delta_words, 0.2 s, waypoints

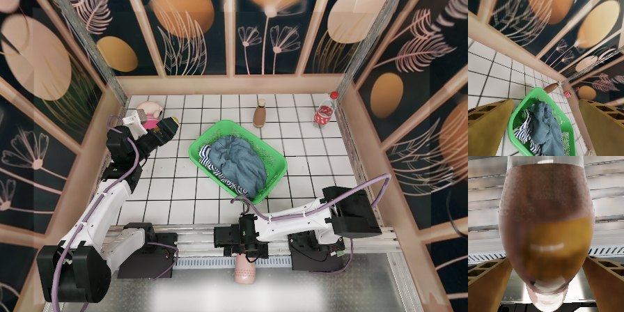R 40 811 75, 0 99 -16, 100 -1 -5, 92. L -226 577 452, 48 19 86, 66 -72 -21, 92. Camera 849, 0 87 50, 100 0 0

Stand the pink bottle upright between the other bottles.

R close 40 L right 0 tipaway 0 open 1
